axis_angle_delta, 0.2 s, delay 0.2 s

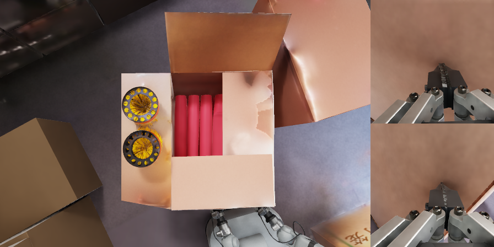R 286 -60 430, 86 35 -37, 47 -82 32, 0. L 339 189 426, 92 10 -38, 26 -88 40, 0. Camera 723 268 1794, 8 -2 -100, -24 -97 0

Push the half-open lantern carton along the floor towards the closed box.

right position: 1.4 -2.3 0.6; rotation: -0.26 -0.67 -0.69 2.0
left position: 0.9 -2.0 1.0; rotation: -0.53 -0.85 -0.06 1.7
